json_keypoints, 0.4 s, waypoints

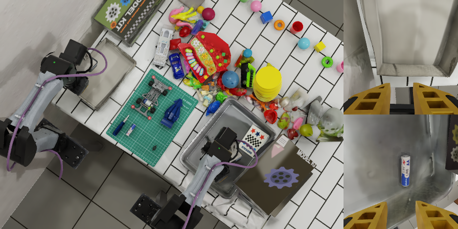R 260 -289 66, -14 -36 -92, -25 -89 39, 27. L 216 283 113, 0 1 -100, 2 -100 -1, 20. Camera 213 -105 1422, 8 5 -100, 60 -80 1
{"right": {"points": [277.2, -245.6, 176.4, 266.4, -268.1, 56.7, 254.6, -309.6, 74.7]}, "left": {"points": [216.0, 281.8, 233.4, 216.1, 262.5, 113.3, 215.2, 302.9, 113.6]}}

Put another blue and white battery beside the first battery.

{"right": {"points": [282.7, -252.4, 186.6, 275.5, -277.1, 67.0, 263.6, -319.1, 85.9]}, "left": {"points": [215.9, 282.3, 233.0, 216.7, 261.8, 113.1, 215.7, 301.7, 113.0]}}
